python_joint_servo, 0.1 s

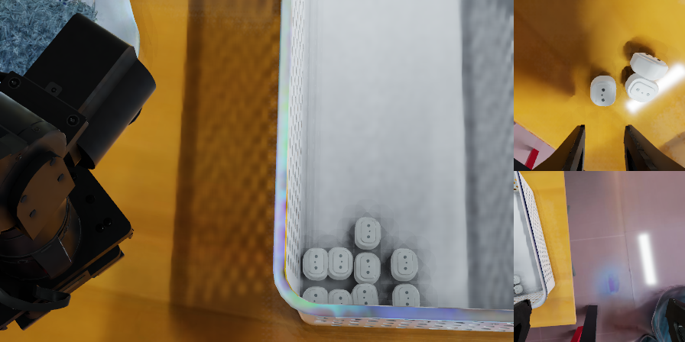R joints -12 75 90 -79 -6 -12, 273 -270 300, 45 1 -89, 2 -100 0, 90. L joints -17 74 34 -50 0 -72, 167 178 40, -1 0 -100, 82 -58 0, 26. Camera 25 -6 770, 33 10 -94, 29 -96 0
right.servo_j([-0.218, 1.303, 1.566, -1.384, -0.107, -0.214])
right.gripper.move(0.090)
left.servo_j([-0.301, 1.299, 0.599, -0.873, 0.003, -1.255])
left.gripper.move(0.026)

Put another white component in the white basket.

left.servo_j([-0.306, 1.327, 0.560, -0.793, -0.001, -1.258])
left.gripper.move(0.025)
